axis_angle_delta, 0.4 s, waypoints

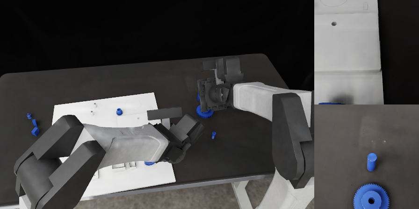R 425 -248 84, 71 5 -70, 6 -100 0, 49. L 305 -72 32, 72 4 -70, 4 -100 -3, 23. Camera -117 0 707, 68 -9 -73, -14 -99 -1

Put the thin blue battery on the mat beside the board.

right position: -1.3 0.4 0.9; rotation: -0.02 0.29 0.96 2.1; gripper: 4.9
left position: -0.1 -0.5 -0.7; rotation: -0.91 0.29 -0.30 1.7; gripper: 2.4
